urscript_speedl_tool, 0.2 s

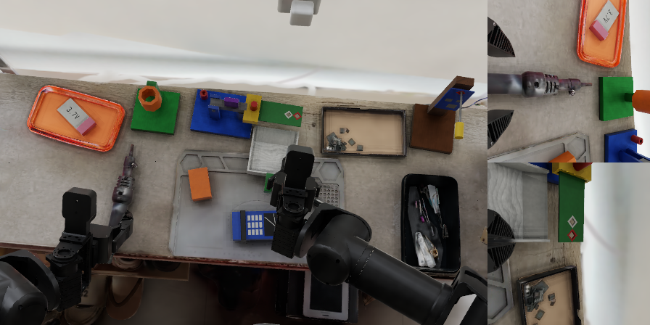R 108 1108 299, 11 69 71, 99 0 -15, 3. L -268 1082 182, 10 81 57, 99 0 -16, 61. Camera 1155, 0 97 26, 100 0 0

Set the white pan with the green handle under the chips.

speedl(in_tool([0.070, 0.001, 0.087, -0.01, 0.01, 0.01]), a=5) # right
rq_move(255) # right
speedl(in_tool([-0.027, 0.001, 0.074, 0.00, 0.00, 0.00]), a=5) # left
rq_move(87) # left
